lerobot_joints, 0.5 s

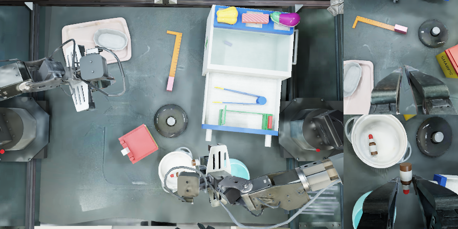R joints 23 -3 24 -21 55 31, -93 -103 146, 17 34 -93, 98 4 19, 17. L joints 26 -23 40 -15 34 24, 128 139 195, 12 -63 -77, -98 -19 0, 0. Camera 1 -1 861, 6 -3 -100, 0 -100 3
{"right_j1.pos": 23.1, "right_j2.pos": -3.1, "right_j3.pos": 24.2, "right_j4.pos": -21.1, "right_j5.pos": 55.4, "right_j6.pos": 30.5, "right_grip.pos": 29, "left_j1.pos": 25.9, "left_j2.pos": -22.8, "left_j3.pos": 40.2, "left_j4.pos": -15.2, "left_j5.pos": 34.3, "left_j6.pos": 24.4, "left_grip.pos": 0}

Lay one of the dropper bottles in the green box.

{"right_j1.pos": 19.0, "right_j2.pos": -22.9, "right_j3.pos": 42.3, "right_j4.pos": -20.2, "right_j5.pos": 48.3, "right_j6.pos": 31.0, "right_grip.pos": 0, "left_j1.pos": 25.9, "left_j2.pos": -22.8, "left_j3.pos": 40.2, "left_j4.pos": -15.2, "left_j5.pos": 34.3, "left_j6.pos": 24.4, "left_grip.pos": 0}
